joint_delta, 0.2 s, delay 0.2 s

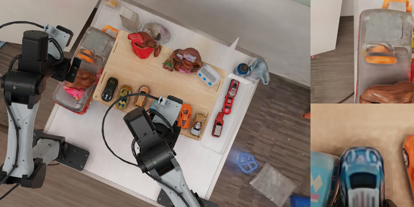R joints 52 80 91 -82 22 46, 223 -50 278, 48 0 -88, 3 -100 1, 29. L joints 13 76 97 -84 7 12, 274 273 313, 46 -2 -89, -2 -100 1, 97. Camera 181 -43 1567, 5 2 -100, 38 -93 0

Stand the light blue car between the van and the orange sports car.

R494517498493526502471 L500500500500500500501
